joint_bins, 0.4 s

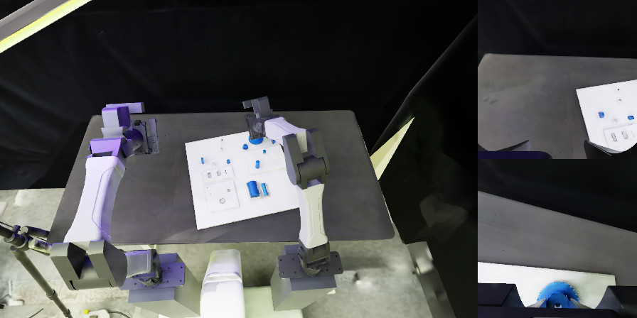R joints 13 123 88 -13 0 0, 517 -128 35, 66 15 -74, 23 -97 0, 30. L joints 0 72 73 -42 1 0, 337 248 234, 75 -1 -66, -1 -100 0, 73. Camera -196 -26 926, 56 -2 -83, -6 -100 -2

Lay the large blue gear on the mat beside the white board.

128 120 129 122 129 128 0 128 128 128 128 128 128 252
